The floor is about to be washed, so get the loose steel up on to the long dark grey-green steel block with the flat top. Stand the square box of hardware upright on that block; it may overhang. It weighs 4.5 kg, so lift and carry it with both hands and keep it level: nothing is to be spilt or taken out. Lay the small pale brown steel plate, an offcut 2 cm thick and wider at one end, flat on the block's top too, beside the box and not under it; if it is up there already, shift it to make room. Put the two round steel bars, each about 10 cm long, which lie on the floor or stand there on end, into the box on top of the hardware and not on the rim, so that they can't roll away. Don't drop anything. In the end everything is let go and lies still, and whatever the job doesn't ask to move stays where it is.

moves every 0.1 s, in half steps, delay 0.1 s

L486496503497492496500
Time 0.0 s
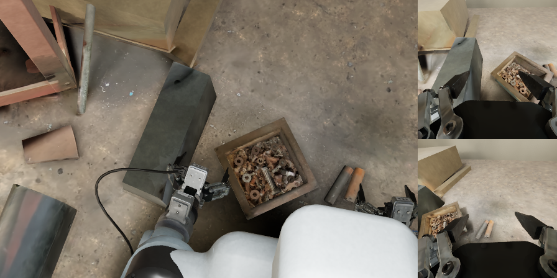C577 R603866315502556583600502496102e604791167 L504871329528560575594499465102e452791194

L472492504493486495500
L451486508490476492500e497494496
L439482513490470490500e496494499
L433486514488468490500
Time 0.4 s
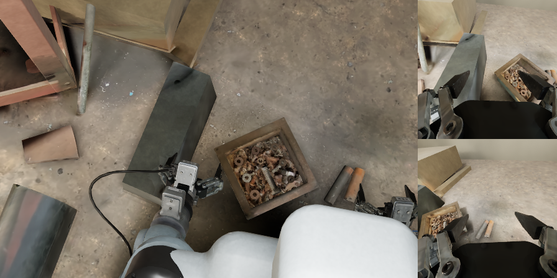C577 R603866315502556583600502496102e604791167 L497870330522563574597492478102e453791193

L433488514485466489500
L432492516487466488500e505510505
L430492519490466490500e493512514
L431500514488468490500
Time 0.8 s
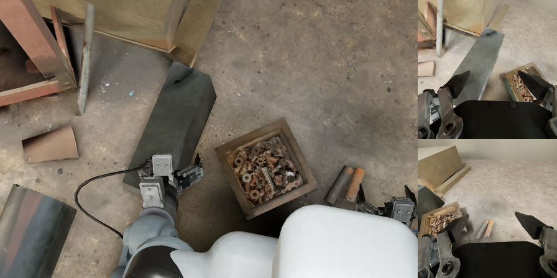C577 R603866315502556583600502496102e604791167 L484869332510570571598482503102e457792193

L434502516487466488500
L430504519487466488500e513534524
L430506519488466490500e498532531
L428514515486468491500
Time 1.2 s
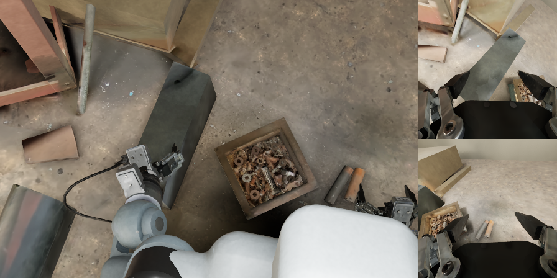C577 R603866315502556583600502496102e604791167 L471870334500577564592475529102e461798197

L434516516487466488500
L430520517488464490500e513542542
L432522516487466488500e492536549
L427524513486468491500
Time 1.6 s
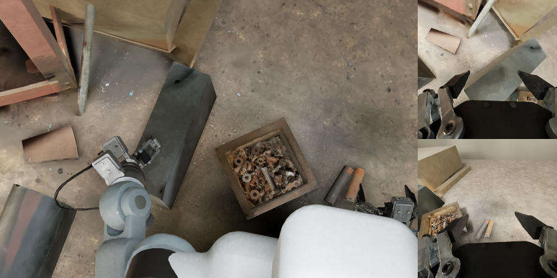C577 R603866315502556583600502496102e604791167 L460874336494582556582472550102e464806203

L429524513486466491500
L432524516487464488500e488534560
L432524516487464488500e463522559
L425526512486468491500
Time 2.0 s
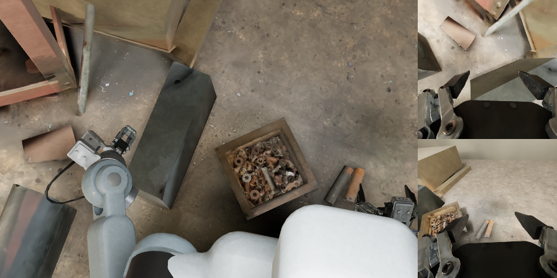C577 R603866315502556583600502496102e604791167 L445879339488589544562472574102e464814216

L433528512485466489500
L429526513485464489500e461514565
L432524516487466486500e440502564
L426526509485468489500
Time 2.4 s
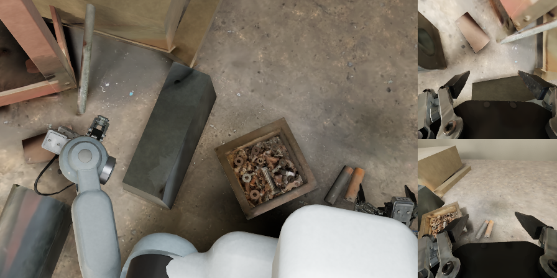C577 R603866315502556583600502496102e604791167 L432884341488594531539476589102e459818229

L433530510485466489500
L431528512485464489500e451494568
L433526512485464487500e438484566
L428528507483468489500
